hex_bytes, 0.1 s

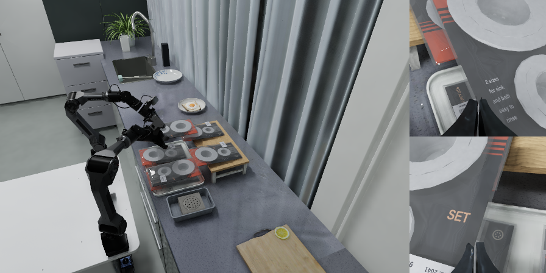R -191 803 1091, 57 56 60, 63 17 -76, 0. L -239 801 1232, 78 61 -16, -5 -20 -98, 0. Camera 977, 0 59 81, 100 0 0

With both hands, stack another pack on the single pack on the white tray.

78C7D577F7F17F17F3FFF78884779B80E7FD7F3FFF
